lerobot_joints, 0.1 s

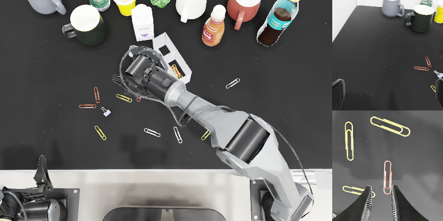R joints 49 128 -107 -2 66 66, 321 62 48, 14 12 -98, -26 -95 -15, 19. L joints 0 0 -29 2 63 -5, 108 314 202, 86 6 -51, 9 -100 3, 99. Camera 54 -5 893, 24 -1 -97, -3 -100 0
{"right_j1.pos": 49.3, "right_j2.pos": 128.1, "right_j3.pos": -107.3, "right_j4.pos": -1.6, "right_j5.pos": 65.7, "right_j6.pos": 66.5, "right_grip.pos": 20, "left_j1.pos": 0.3, "left_j2.pos": -0.3, "left_j3.pos": -29.5, "left_j4.pos": 1.9, "left_j5.pos": 63.0, "left_j6.pos": -5.2, "left_grip.pos": 100}

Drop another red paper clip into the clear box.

{"right_j1.pos": 49.2, "right_j2.pos": 128.7, "right_j3.pos": -107.0, "right_j4.pos": -1.7, "right_j5.pos": 65.3, "right_j6.pos": 67.3, "right_grip.pos": 20, "left_j1.pos": 0.3, "left_j2.pos": -0.3, "left_j3.pos": -29.5, "left_j4.pos": 1.9, "left_j5.pos": 63.0, "left_j6.pos": -5.2, "left_grip.pos": 100}
